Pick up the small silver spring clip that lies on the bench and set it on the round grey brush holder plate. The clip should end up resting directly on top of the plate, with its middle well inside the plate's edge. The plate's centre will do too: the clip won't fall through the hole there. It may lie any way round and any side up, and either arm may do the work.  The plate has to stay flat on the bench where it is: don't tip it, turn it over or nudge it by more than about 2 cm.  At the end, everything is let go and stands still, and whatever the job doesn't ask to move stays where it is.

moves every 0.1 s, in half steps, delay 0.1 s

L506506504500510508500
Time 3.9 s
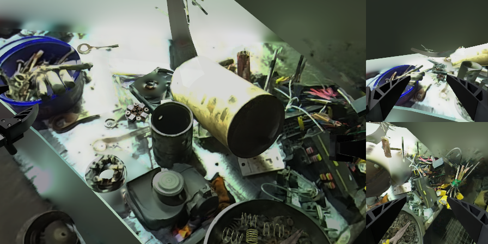C554 R577634330505583556600498494089e617606236 L425634361553528580583501444090e424653249

L512512507503520518500
L521520513503532530490
L529526517504540538490e409446514
L529528519504544542487e401432521
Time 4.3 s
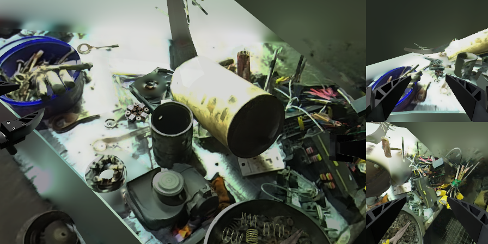C554 R577634330505583556600498494089e617606236 L428637362562535571571515431084e417649252

L523538515502544544492
L525534517502544542489
L525528519504544542492e449424555
L525524521506546542489e455420556
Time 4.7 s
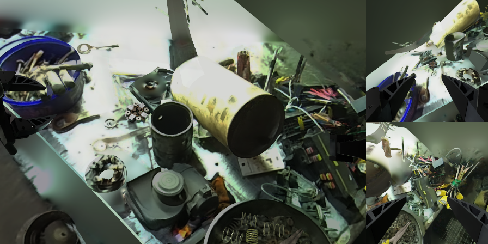C554 R577634330505583556600498494089e617606236 L435644365569553550537534414069e404637260

L521528519504544544492
L523524521506544542489
L527520525508544540492
L529520525506544540489e519446569
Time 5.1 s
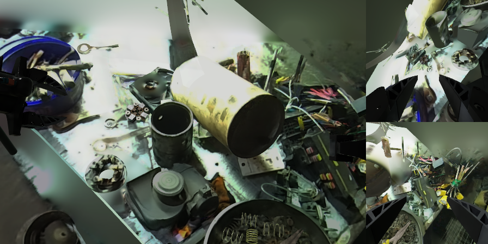C554 R577634330505583556600498494089e617606236 L439651368562572530495542409056e401624272

L535522524506546540492e521442567
L525522525506544542489
L527522525506544540492
L533524524506546540489
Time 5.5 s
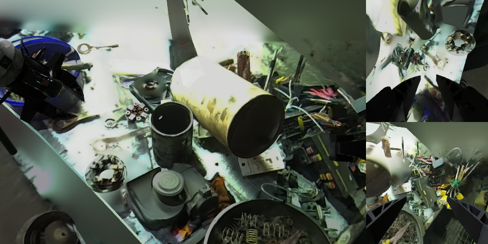C554 R577634330505583556600498494089e617606236 L445658372546588515455538419043e406614285

L531526525508546540492
L533528522508546540489
L533534522506544542492
L533540522504544542489
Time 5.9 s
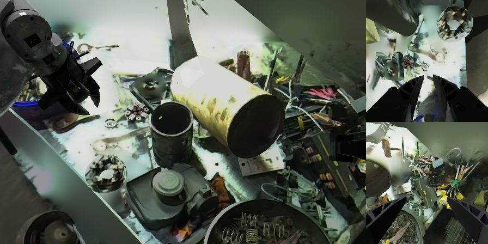C554 R577634330505583556600498494089e617606236 L450665377522597508422522441029e416608295

L535546522504546540492
L529546517503534528493e549484524
L522542509503522518500e533484516
L498520506501510512500
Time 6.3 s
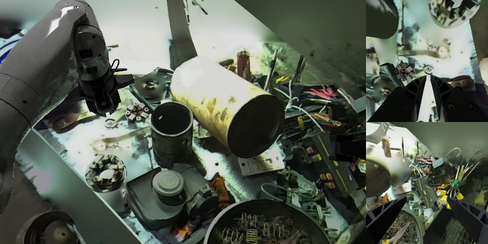C554 R577634330505583556600498494089e617606236 L455675381501600508406503465019e428606301

L502506502
hold
hold
hold
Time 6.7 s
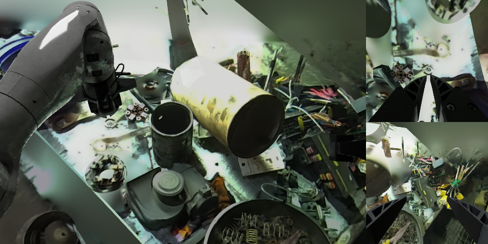C554 R577634330505583556600498494089e617606236 L455676381497600508405500468018e430605302

hold
L500504500
L500510498
L500512498
L500514498e494488500
L500514498e494482502
L490508502
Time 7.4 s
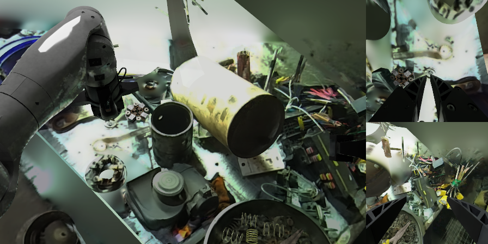C554 R577634330505583556600498494089e617606236 L456679381498600508405501469018e430604302

L492508502
L496512500
L498514498
L500514498e498492502
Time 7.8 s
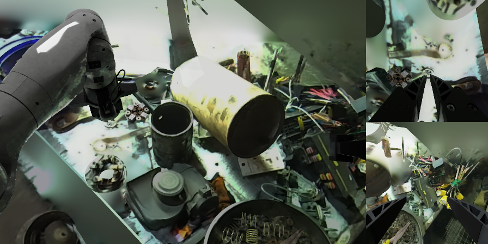C554 R577634330505583556600498494089e617606236 L455680381497600508405500468018e430603302

L500514498e498490502
L496508502
L498508502
L500510500
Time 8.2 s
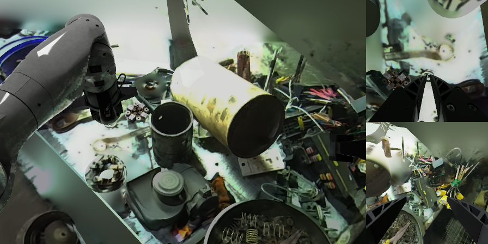C554 R577634330505583556600498494089e617606236 L455683381497600508405500468018e430602303

L500510498
L500510498
L500500500
hold
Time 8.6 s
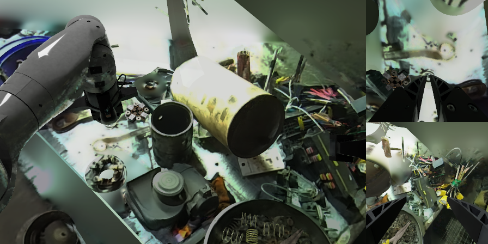C554 R577634330505583556600498494089e617606236 L455683381497600508405500468018e430603303

hold
hold
hold
L500500500500500500508
L500498500502500500508
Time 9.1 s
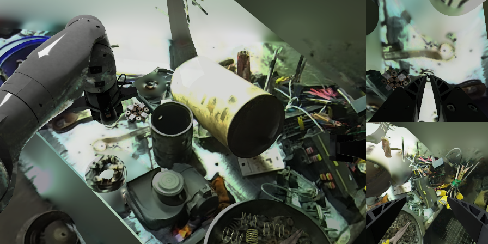C554 R577634330505583556600498494089e617606236 L455683381497600508405500468019e430603303

L500498500502500500506
L496500498
L498504498
L498506500
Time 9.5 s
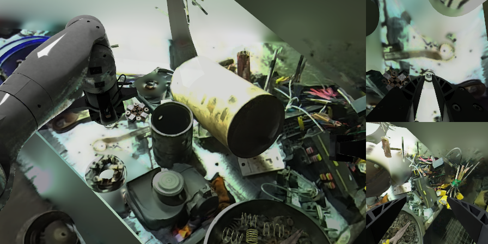C554 R577634330505583556600498494089e617606236 L455683381497600509405500468026e430602302

L500506500e502492502
L500508498e502490504
L500500500
L500500500
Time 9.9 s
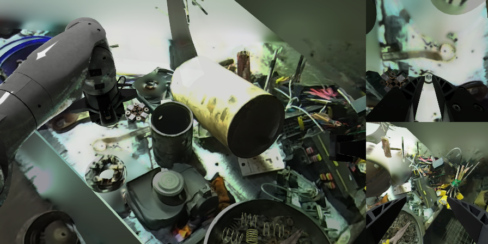C554 R577634330505583556600498494089e617606236 L455684381498600509405501468026e429602303

hold
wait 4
L502500498
L500500498500500500480
L498500498500500500480
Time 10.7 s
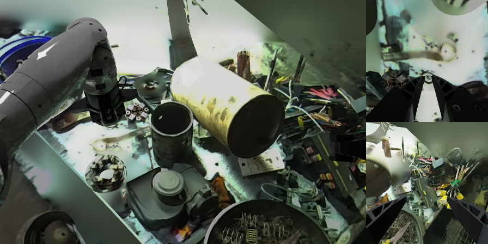C554 R577634330505583556600498494089e617606236 L456684381498600509405501468021e429601303

L498500498500500500490
L500500498500500500495
L500500500500500500495
L500500500500500500495
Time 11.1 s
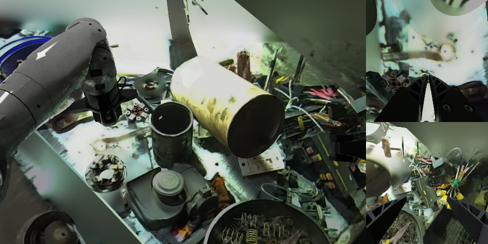C554 R577634330505583556600498494089e617606236 L455684381498600509405501468012e429601303

L500488500
L500476500
L508460506504504498490
L515452511508510496490
L527456517512516491490
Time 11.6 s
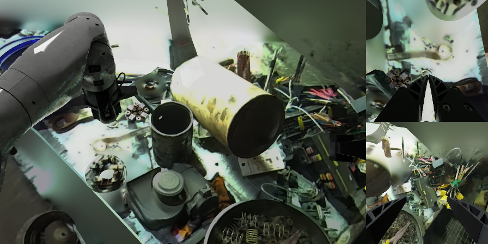C554 R577634330505583556600498494089e617606236 L456680381498599510404501470012e427600302

L537464520516520491490
L525478513510512496490
L510490504
L500494502
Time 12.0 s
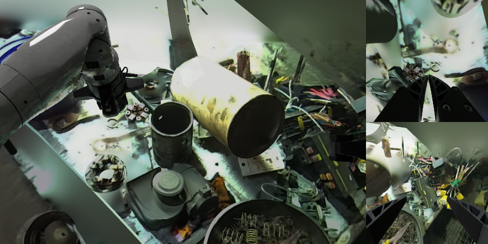C554 R577634330505583556600498494089e617606236 L461675383503599517402506480012e424598302

L500496502
L502496502
L502496502
L502496502
hold
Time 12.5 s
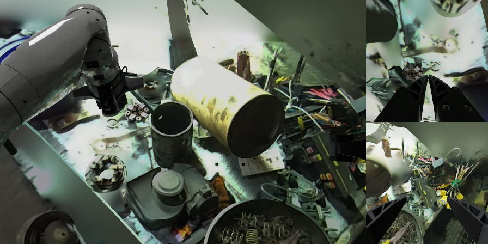C554 R577634330505583556600498494089e617606236 L461674383503599517402507480012e424598302

hold
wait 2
L514500507504506498490
L529500513508510496490
L541502516510516494490
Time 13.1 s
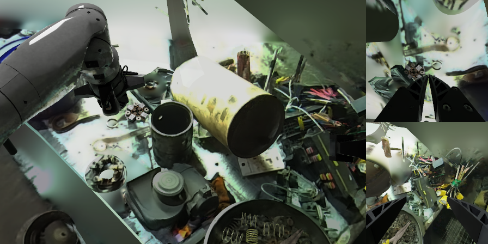C554 R577634330505583556600498494089e617606236 L462674385505598519402508483012e425598302

L543506516510518496490
L535508512508512496490
L524516509504508498490
L512522507502506500490
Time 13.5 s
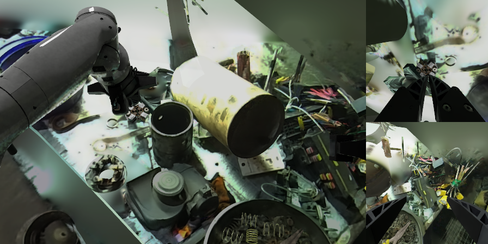C554 R577634330505583556600498494089e617606236 L470674388511596525401513493012e426599302

L510522504502504500490
L504520502
L504518502502502500490
L504516502e506492504
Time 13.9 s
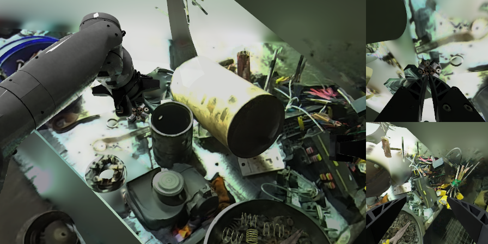C554 R577634330505583556600498494089e617606236 L472677389512596526401514496012e428600302

L502514500e506490504
L498508504
L500510506
L500510502
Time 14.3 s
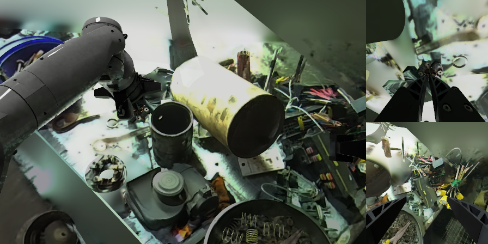C554 R577634330505583556600498494089e617606236 L472679390513596527401514497012e429599303

L500508500
L500506500
L500506498
L498506498
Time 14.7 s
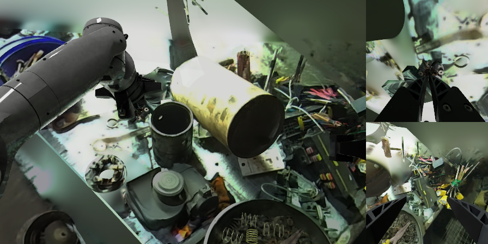C554 R577634330505583556600498494089e617606236 L473680390513596527401514497011e429599303

L498504498
hold
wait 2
L500502500500502500514
L500500500500502500513
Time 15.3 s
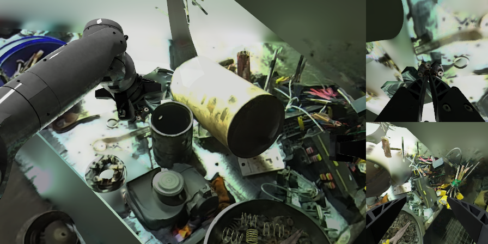C554 R577634330505583556600498494089e617606236 L472680390512596527401514497012e429599303

L500500500500500500510
hold
hold
hold
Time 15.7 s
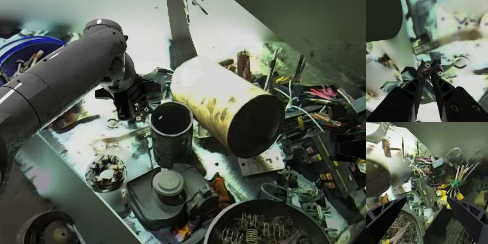C554 R577634330505583556600498494089e617606236 L472681390512596527401513497023e429599303

L500480494
L496460490
L489424488
L487402485
L492430492
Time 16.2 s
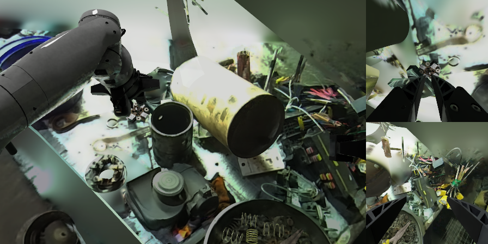C554 R577634330505583556600498494089e617606236 L471671387512596526401513497023e425596302

L496472502
hold
hold
hold
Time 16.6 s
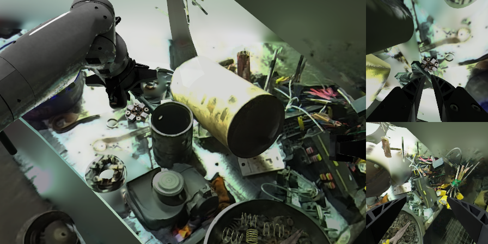C554 R577634330505583556600498494089e617606236 L471665386512596527401514498023e422593301

hold
hold
hold
hold
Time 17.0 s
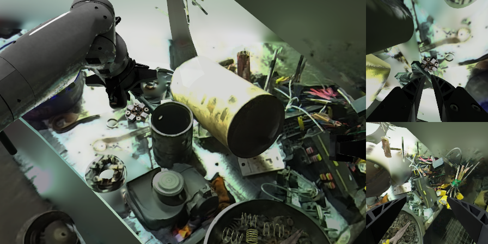C554 R577634330505583556600498494089e617606236 L471665386512596527401514498023e422593301

hold
hold
hold
hold
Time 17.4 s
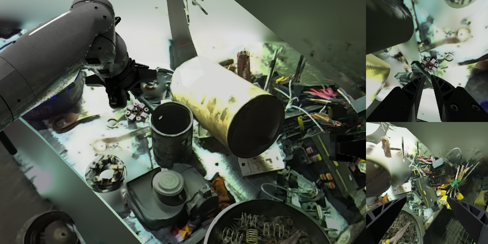C554 R577634330505583556600498494089e617606236 L471665386512596527401513497023e422593301

hold
hold
hold
hold
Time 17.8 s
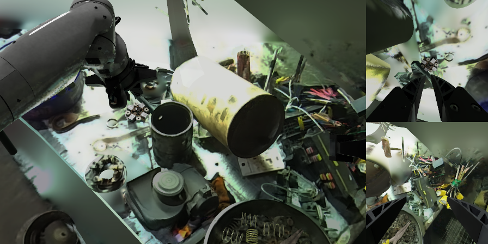C554 R577634330505583556600498494089e617606236 L471665386512596527401513497023e422593301

done
